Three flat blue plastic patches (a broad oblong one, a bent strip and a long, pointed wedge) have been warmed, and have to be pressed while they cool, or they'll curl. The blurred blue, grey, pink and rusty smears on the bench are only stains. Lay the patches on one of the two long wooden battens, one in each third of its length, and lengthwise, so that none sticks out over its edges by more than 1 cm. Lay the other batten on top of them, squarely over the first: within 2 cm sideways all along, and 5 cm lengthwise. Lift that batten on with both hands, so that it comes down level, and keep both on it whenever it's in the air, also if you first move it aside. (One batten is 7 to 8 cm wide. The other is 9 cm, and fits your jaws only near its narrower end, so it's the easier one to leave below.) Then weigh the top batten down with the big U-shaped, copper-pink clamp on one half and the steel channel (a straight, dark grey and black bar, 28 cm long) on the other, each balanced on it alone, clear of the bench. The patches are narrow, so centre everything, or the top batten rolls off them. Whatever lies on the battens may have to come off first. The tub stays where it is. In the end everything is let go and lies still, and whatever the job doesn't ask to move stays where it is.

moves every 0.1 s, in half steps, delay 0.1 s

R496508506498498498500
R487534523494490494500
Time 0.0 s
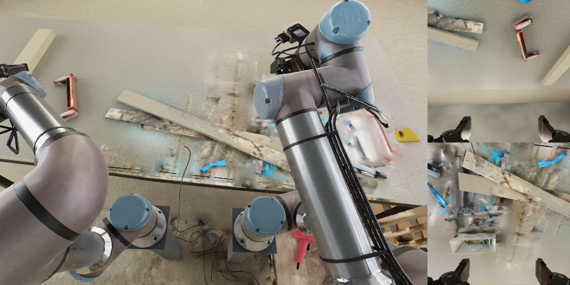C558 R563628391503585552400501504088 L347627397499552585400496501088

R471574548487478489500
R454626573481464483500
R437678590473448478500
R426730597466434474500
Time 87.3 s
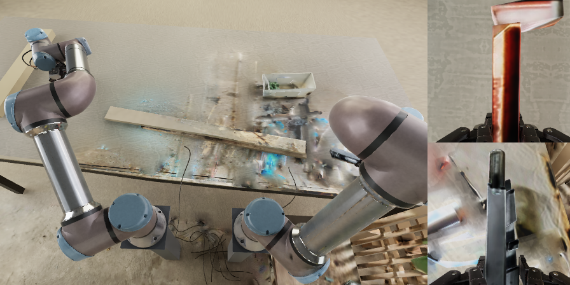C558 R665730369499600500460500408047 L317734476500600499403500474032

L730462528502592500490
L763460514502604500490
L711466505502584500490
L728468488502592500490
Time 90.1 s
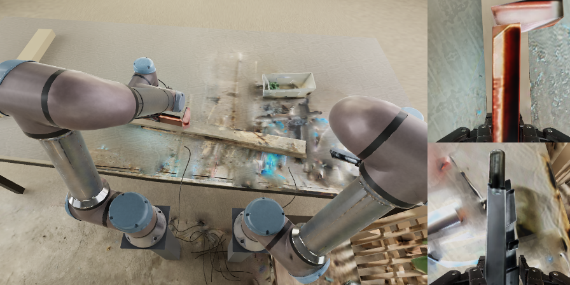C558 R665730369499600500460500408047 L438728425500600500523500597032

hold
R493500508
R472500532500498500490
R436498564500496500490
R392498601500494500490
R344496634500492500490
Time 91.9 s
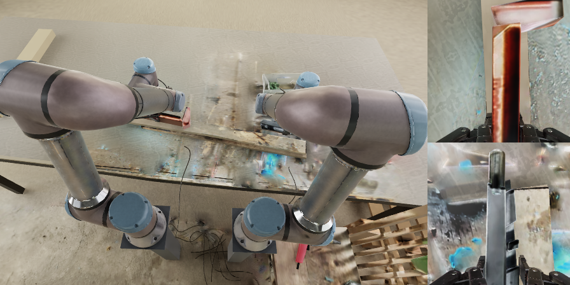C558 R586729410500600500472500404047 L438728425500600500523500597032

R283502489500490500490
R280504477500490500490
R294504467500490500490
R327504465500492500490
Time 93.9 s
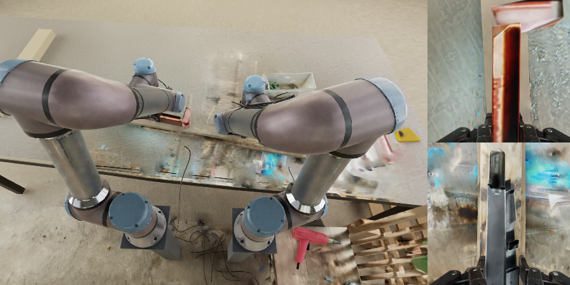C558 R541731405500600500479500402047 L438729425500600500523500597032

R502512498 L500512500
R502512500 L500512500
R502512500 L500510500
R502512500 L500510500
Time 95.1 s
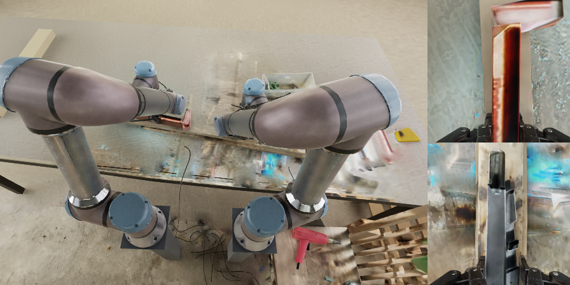C558 R541734405500600500479500402047 L438732425500600500523500597032

R502506500 L500506500
R502504498 L500504500
R502504498 L500502500
hold
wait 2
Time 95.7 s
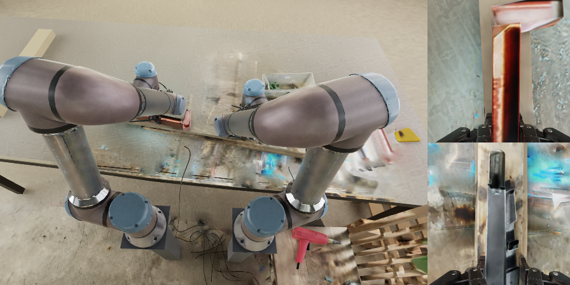C558 R541735405500600500479500402047 L438733425500600500523500597032

R500500500500500500540 L502500498500500500540
R500498500500500500540 L502500498500500500540
R500498502500500500540 L502498500500500500540
R500498502500500500540 L502498500500500500540
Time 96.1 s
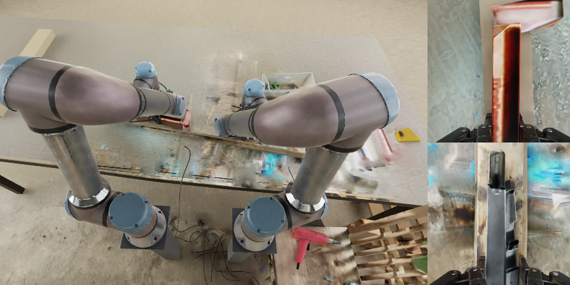C558 R541735405500600500479500402049 L438733425500600500523500597037

R500486502500500500537 L500486500500500500540
R500474502500500500522 L500474500500500500530
R500462502500500500507 L500462500500500500516
R500454502 L500454500500500500516
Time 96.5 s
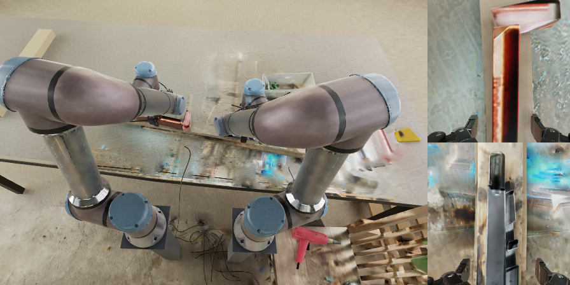C558 R541734405500600499479499402087 L438732425500600500523500597077

R498450502 L500450500500500500506
R498448500 L500450500
R498448500 L500448502
R498460500 L500462502
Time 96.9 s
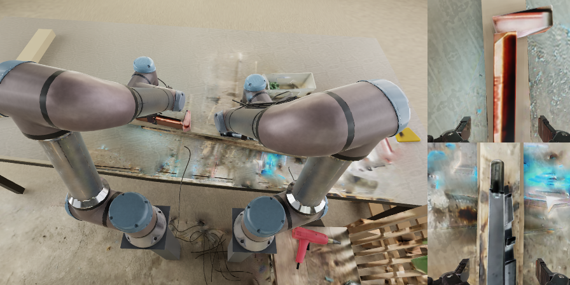C558 R541728405500600499479499402088 L438726425500600500523500597088

R498460502 L500460502
R498460502 L500460500
R498456502 L500456500
R500452502 L500452500
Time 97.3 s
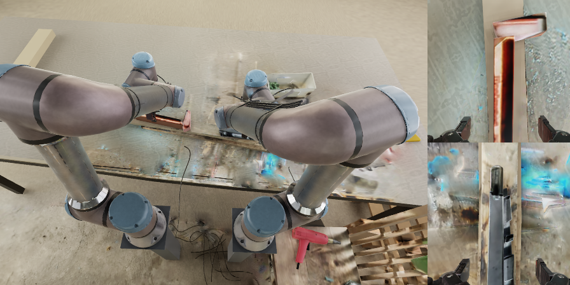C558 R541724405500600499479499402088 L438721425500600500523500597088

R500450502 L500450500
R500450500 L498450500
R500448500 L498450500
R500460500 L498462500
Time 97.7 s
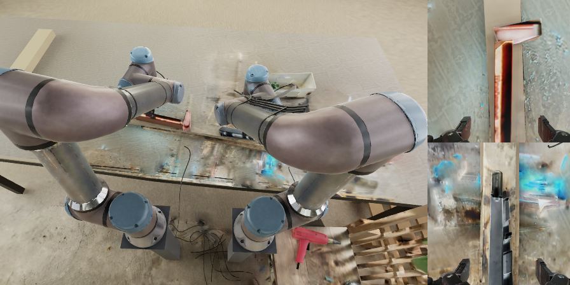C558 R541718405500600499479499402088 L438716425500600500523500597088

R498472502 L498472500
R498484502 L500484502
R498492502 L500490502
R498496502 L500494502
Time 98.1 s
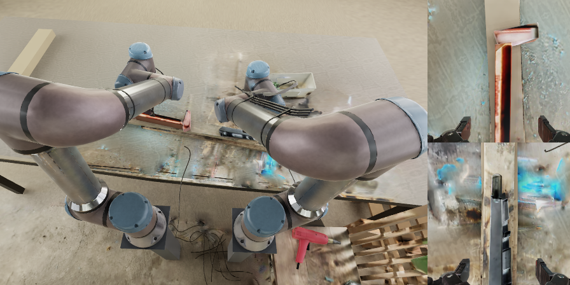C558 R541714405500600499479499402088 L438712425500600500523500597088

R500496500
R500498500
hold
hold
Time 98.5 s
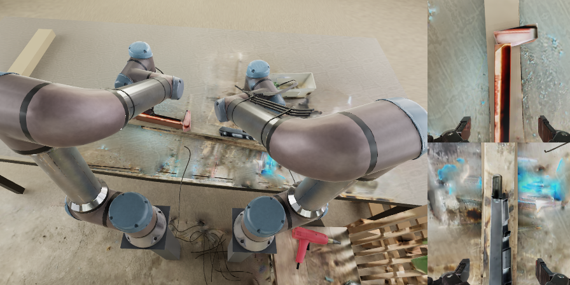C558 R541714405500600499479499402088 L438711425500600500523500597088

hold
hold
hold
hold
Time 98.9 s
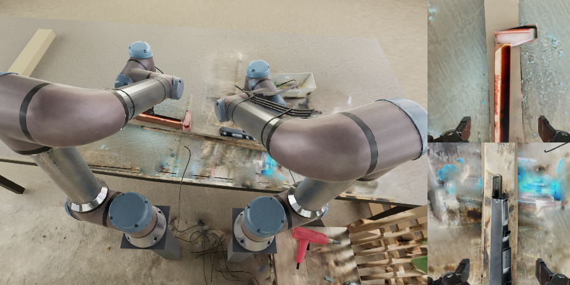C558 R541714405500600500479499402088 L439711425500600500523500597088

hold
hold
hold
hold
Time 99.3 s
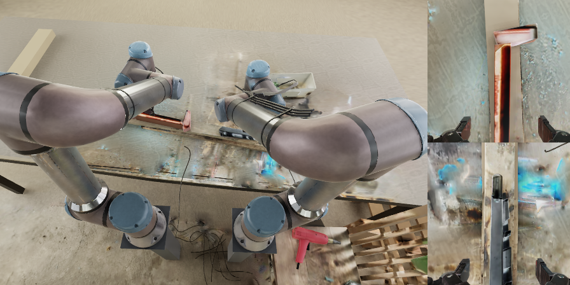C558 R541714405500600500479500402088 L438711425500600500523500597088

hold
hold
hold
hold
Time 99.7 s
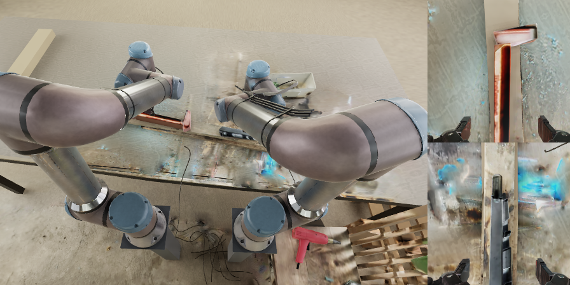C558 R541714405500600500479500402088 L438711425500600500523500597088

done
